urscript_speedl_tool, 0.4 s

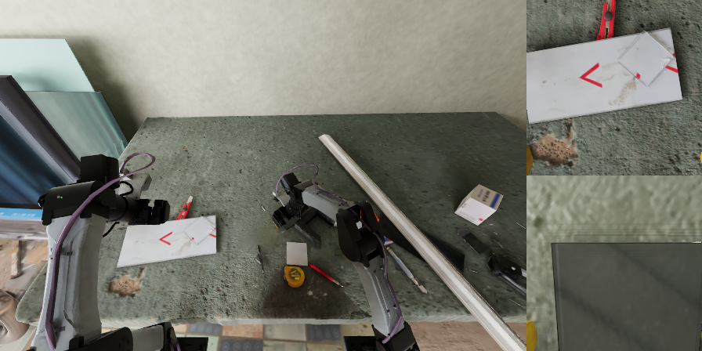R 96 804 549, -18 96 21, 79 1 61, 94. L -333 502 358, -3 86 51, 100 3 1, 94. Camera 822, -1 71 71, 100 1 0

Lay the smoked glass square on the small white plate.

speedl(in_tool([0.000, 0.002, 0.000, -0.01, -0.01, 0.00]), a=5) # right
rq_move(0) # right
speedl(in_tool([0.000, 0.000, 0.000, 0.00, 0.00, 0.00]), a=5) # left
rq_move(0) # left
